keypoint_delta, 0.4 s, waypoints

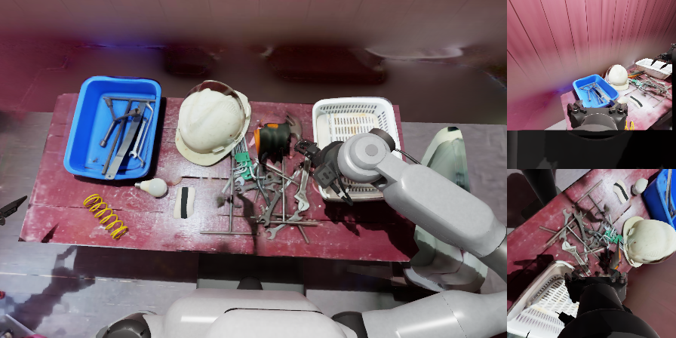R 151 843 256, -18 95 26, -67 -31 67, 89. L -568 702 149, 43 57 70, 84 2 -54, 89. Camera 972, 0 96 27, 100 0 0

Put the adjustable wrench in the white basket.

R442548435595472522534545443
